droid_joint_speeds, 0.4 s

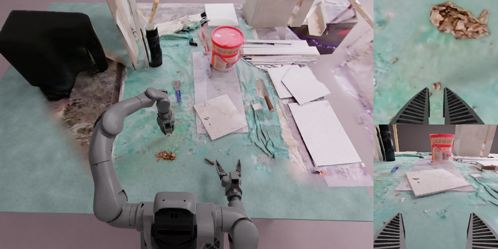R joints -127 3 9 -163 4 -17 7, 342 -259 68, 93 1 -36, 2 -100 3, 119. L joints -66 18 138 -74 -20 -34 -59, 539 104 42, 0 0 -100, -28 96 0, 27. Camera -88 -44 1187, 52 2 -86, 3 -100 -1

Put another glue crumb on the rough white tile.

[0.00, 0.00, 0.00, 0.00, 0.00, 0.00, 0.00, 0.01, 0.03, 0.00, 0.03, -0.06, 0.00, 0.12, 0.06, 0.79]
